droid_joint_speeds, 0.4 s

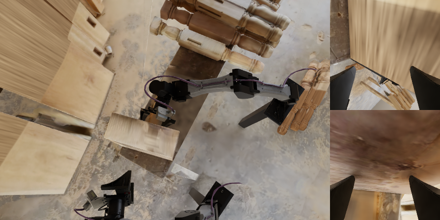R joints 38 154 129 -2 -67 -46, 415 199 102, -29 94 -18, 87 33 36, 87. L joints 40 112 98 -77 57 2, 348 413 207, 53 -66 -54, 34 -42 84, 87. Camera 271 290 1239, 12 -17 -98, -80 -60 0

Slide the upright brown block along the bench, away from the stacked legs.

[0.03, 0.03, 0.06, -0.02, 0.02, 0.03, 0.00, 0.00, 0.00, 0.00, 0.00, 0.00, 0.00, 0.00]
